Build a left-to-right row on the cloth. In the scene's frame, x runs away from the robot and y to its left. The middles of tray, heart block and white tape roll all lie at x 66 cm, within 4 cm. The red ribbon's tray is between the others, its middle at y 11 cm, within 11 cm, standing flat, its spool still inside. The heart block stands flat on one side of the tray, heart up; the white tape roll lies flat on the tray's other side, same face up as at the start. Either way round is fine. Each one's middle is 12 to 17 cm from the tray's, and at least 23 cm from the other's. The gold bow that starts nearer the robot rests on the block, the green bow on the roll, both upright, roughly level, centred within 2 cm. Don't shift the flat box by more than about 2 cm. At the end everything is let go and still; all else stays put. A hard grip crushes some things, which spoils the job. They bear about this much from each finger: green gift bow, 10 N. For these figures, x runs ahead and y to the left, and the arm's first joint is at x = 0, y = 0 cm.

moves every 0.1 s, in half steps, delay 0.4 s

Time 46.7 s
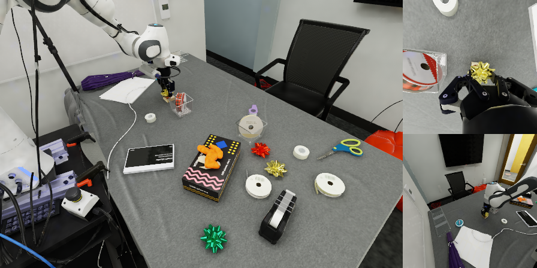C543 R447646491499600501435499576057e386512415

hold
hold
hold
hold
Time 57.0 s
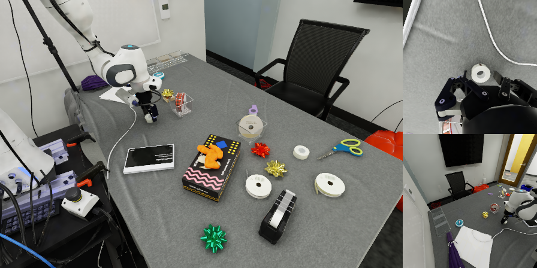C543 R429652446500600500434500575078e381494400

R500496500500500500460
R500476500500500500460
R500456500500502500460
R507416497500508500490
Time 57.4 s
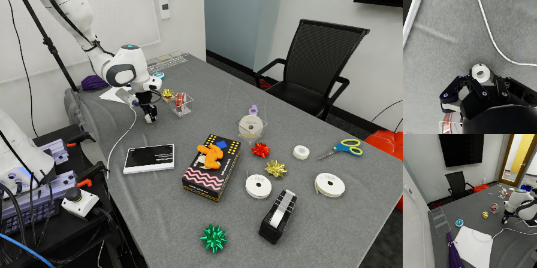C543 R429652446500600500434500575053e381494400

R514384492500514500490
R539368483500522500490
R559364475499528498490
R574392470499530498490
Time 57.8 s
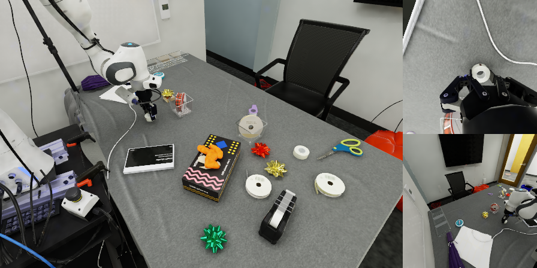C543 R429648446500600500434500575053e379491397

R583424471499528498490
R586450474499528498490
R592476478498528501490
R598490482498528501490
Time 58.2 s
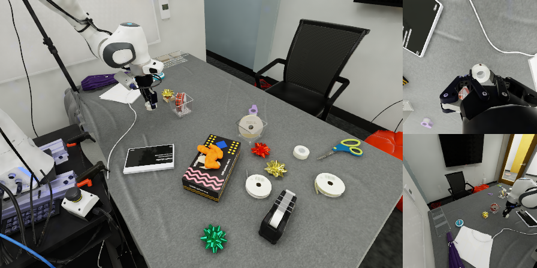C543 R436629444499600500442499581053e373484390

R603498484498528501490
R581510493497520499490
R583520492497522499490
R587526492497522499490
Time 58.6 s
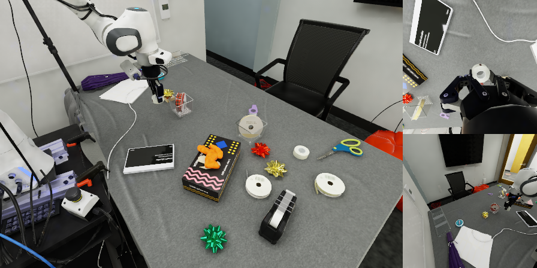C543 R447621440500600501451499587053e372482385

R600528487496526500490
R583526492496520500490
R586536491496522500490
R589546492497522499490
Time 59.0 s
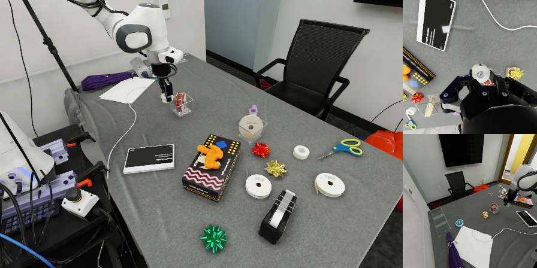C543 R459619437500600502460498592053e377484386

R598552488497526499490
R599570486497526499490
R596584487496526500490
R590592489496524500490
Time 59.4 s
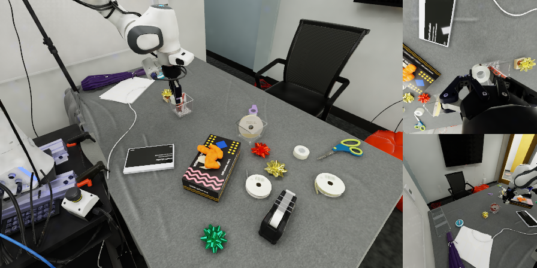C543 R469620434500600501468499595053e382489388

R575602495496522500490
R562604500496520500490
R552596502497518497490
R543586505497516497490
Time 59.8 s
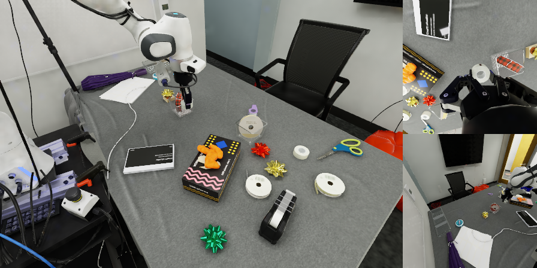C543 R480628431499600502479498598053e390496390

R536574505498512494490
R532564505498510494490
R530550506498510494490
R526544505500508494490
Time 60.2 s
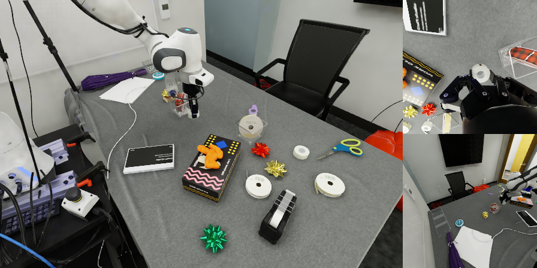C543 R485639430497600501486499599053e397504393

R526542505500506494490
R523542504500506494490
R521538505500506494490
R519538506500506494490
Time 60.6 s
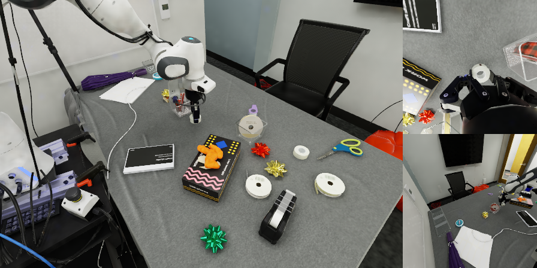C543 R486645430497600500489499599053e399508395

R519538506500504494490
R519536506498504494490
R519536506498504494490
R519532506500504494490
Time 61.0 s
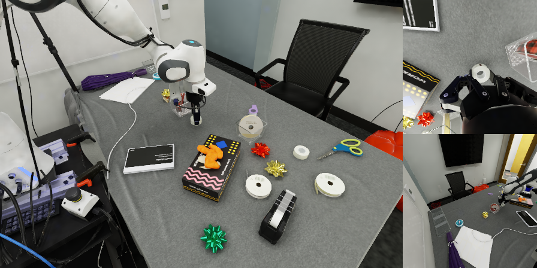C543 R486647430497600501489499599053e400510395

R519528506500504494490
R519526506500504494490
R519524506500504494490
R517524506500504494490
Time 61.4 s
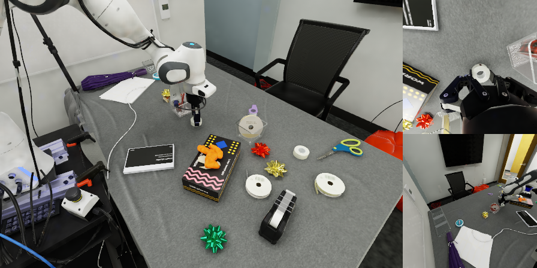C543 R487649430497600500489499599053e401511396

R515522505499504496490
R510518503
R507508502
R504500500
